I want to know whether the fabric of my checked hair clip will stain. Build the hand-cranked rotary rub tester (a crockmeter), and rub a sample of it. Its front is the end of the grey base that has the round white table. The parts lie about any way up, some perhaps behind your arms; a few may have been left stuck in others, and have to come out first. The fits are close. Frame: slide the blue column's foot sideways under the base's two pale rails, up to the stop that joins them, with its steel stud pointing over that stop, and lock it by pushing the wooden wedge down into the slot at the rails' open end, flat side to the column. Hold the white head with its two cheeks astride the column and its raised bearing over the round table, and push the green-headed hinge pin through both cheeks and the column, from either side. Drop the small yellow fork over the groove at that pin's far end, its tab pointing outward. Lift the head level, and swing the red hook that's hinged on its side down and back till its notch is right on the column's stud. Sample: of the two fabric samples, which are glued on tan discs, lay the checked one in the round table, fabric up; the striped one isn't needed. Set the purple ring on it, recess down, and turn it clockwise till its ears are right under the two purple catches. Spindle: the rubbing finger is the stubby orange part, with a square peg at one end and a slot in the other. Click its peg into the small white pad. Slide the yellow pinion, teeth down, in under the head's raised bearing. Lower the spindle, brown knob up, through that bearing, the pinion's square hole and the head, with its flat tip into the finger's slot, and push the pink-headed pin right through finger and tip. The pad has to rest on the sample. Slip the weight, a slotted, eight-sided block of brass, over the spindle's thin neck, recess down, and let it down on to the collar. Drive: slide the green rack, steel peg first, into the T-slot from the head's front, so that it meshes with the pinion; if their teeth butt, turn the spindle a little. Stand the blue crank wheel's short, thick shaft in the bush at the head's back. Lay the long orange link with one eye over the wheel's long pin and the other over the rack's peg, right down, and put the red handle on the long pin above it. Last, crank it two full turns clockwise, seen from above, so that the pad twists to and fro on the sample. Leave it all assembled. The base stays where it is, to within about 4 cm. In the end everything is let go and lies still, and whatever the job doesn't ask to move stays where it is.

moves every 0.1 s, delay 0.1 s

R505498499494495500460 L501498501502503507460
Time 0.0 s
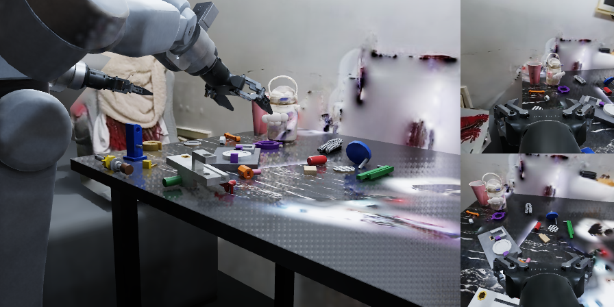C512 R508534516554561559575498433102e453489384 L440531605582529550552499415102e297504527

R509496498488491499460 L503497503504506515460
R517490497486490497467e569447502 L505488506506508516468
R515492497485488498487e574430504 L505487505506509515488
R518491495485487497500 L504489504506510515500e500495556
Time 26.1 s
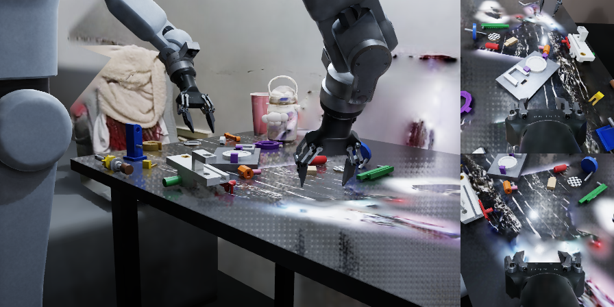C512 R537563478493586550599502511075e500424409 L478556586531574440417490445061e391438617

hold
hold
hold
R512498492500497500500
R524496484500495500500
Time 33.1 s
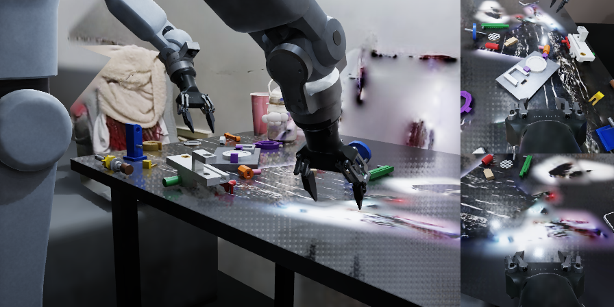C512 R540563453528586542583501444075e466443373 L478556586531574440417490445061e391438617

R492502498500486501485
R492504495499485500489
R492505494499484500500
R491504496500484501500
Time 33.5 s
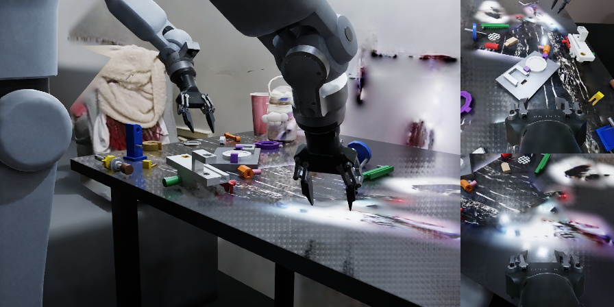C512 R536564453517586548593502464061e467443374 L478556586531574440417490445061e391438617

R492504495500484500500
R492504495499484500500
R492504494499484500500
R492504496500484500500
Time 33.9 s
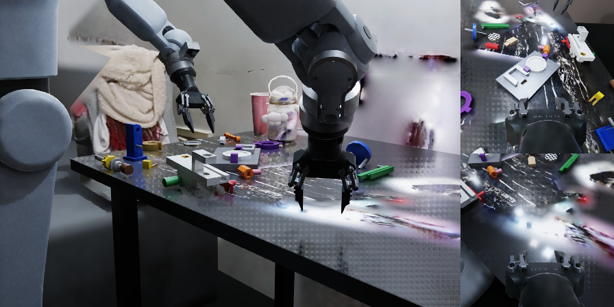C512 R532565452506586550599502485061e470442376 L478556586531574440417490445061e391438617

R491506496499484500500
R494508499499490501500
R498508502499496501500
R498508502
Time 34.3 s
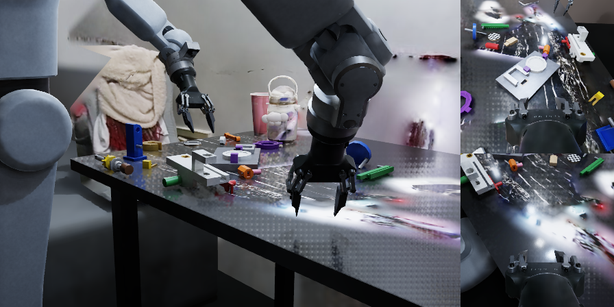C512 R530567452497586550600502503061e475442379 L478556586531574440417490445061e391438617

R498507503500499500500
R497507503
R498506502500499500500
R498504500
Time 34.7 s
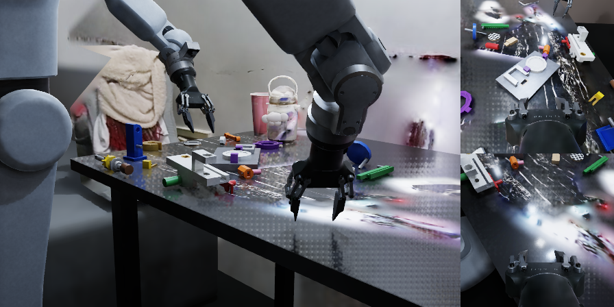C512 R529570453496586550600502504061e477441381 L478556586531574440417490445061e391438617

R499502499
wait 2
R499502499
R499503499
R499503500
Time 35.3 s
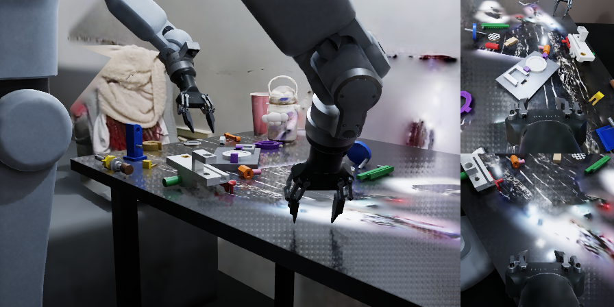C512 R529571453496586550600502505061e478441381 L478556586531574440417490445061e391438617

R499503500
R499503500
R499503499500499500500
R500503499
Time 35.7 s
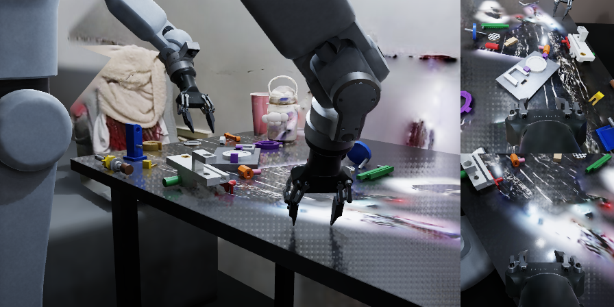C512 R529572453496586550600502505061e479441382 L478556586531574440417490445061e391438617

R500503499
R499503499
R499504499
R500500500
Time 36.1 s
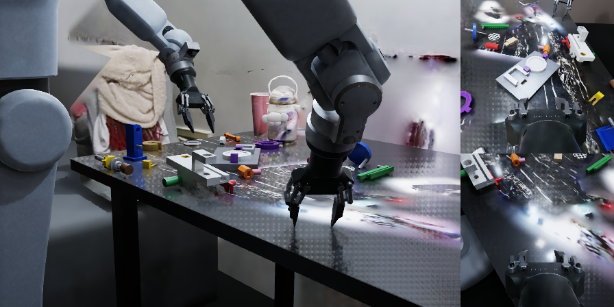C512 R529572454496586551600501505061e480441383 L478556586531574440417490445061e391438617

R500500500500500500500
R500499500
hold
R498499498
R497499496
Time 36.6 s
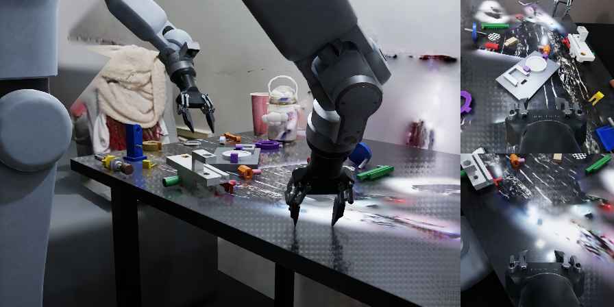C512 R529572454496586551600501505061e480441383 L478556586531574440417490445061e391438617

R498499497499500500460
R500499500499500500460
R499500501500500500460
R499500500500500500468
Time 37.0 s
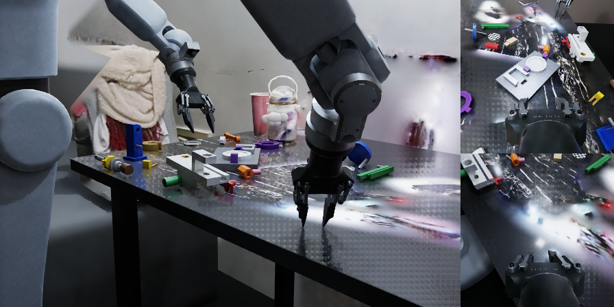C512 R529572453497586550600501505020e479441382 L478556586531574440417490445061e391438617

R499500500500500500480
R499500500500499500493
hold
hold
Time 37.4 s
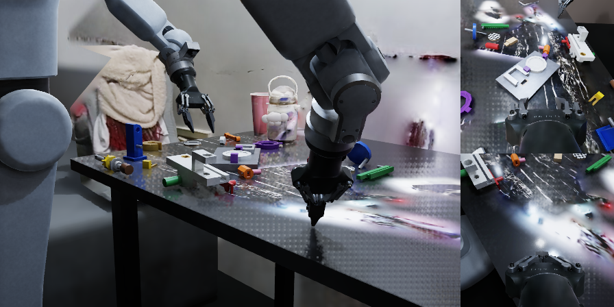C512 R529572453496586550600501505000e479441382 L478556586531574440417490445061e391438617

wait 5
R500500500500500500540
R500500500500500500540
R500500500500500500540
R500500500500501500533
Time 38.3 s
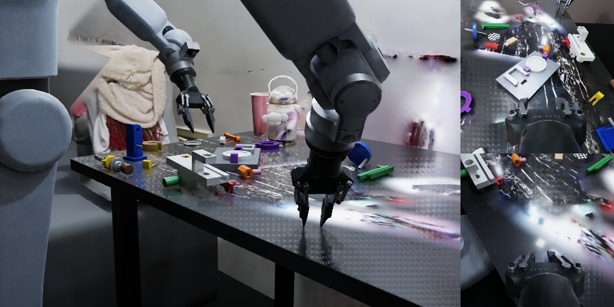C512 R529572453496586550600501506033e479441382 L478556586531574440417490445061e391438617

R500500500500501500521
R500500500500500500511
hold
hold
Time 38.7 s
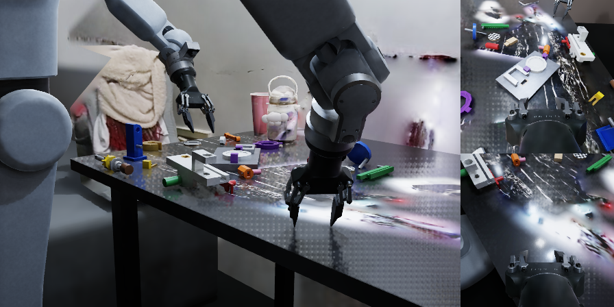C512 R529572453496586550600501506059e478441382 L478556586531574440417490445061e391438617

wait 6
R500487493
R501474486
R520469496
R534469509501502499500
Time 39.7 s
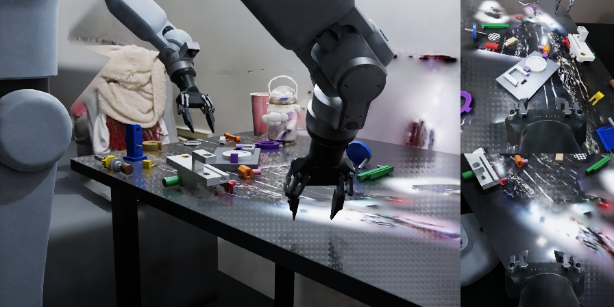C512 R530565449495587550600502506059e475442379 L478556586531574440417490445061e391438617

R537477520501501499516
R532485523500501499516
R528490524499501500511
R526491527
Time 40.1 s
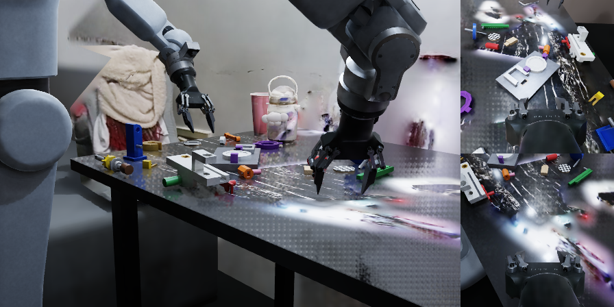C512 R543558458496587550600502504075e481441384 L478556586531574440417490445061e391438617

R524493528
R523493529
R514496517e510503510
R512498518500501499500e508505509
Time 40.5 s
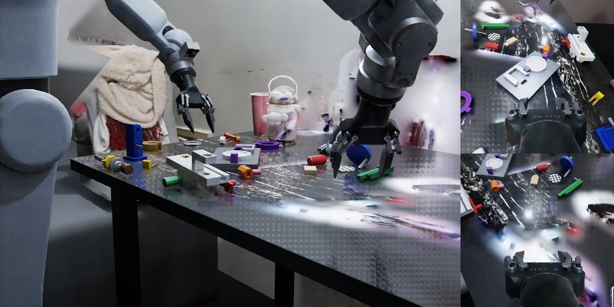C512 R551555468496586550600502505075e489440392 L478556586531574440417490445061e391438617

R513499524
R516496534
R515497535500501500500
R514499533
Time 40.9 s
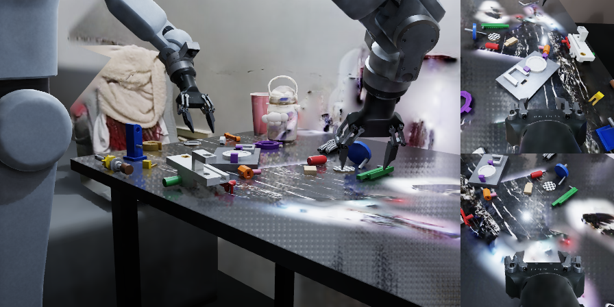C512 R556554479497586550600501503075e494441398 L478556586531574440417490445061e391438617

R512500534
R508500521
R506501521
R508502527
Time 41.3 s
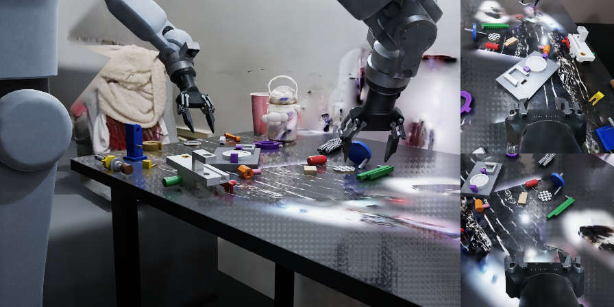C512 R560554490498587550600502502075e501442408 L478556586531574440417490445061e391438617

R508500538501501500500
R505500522e506506512
R504502519
R505504527
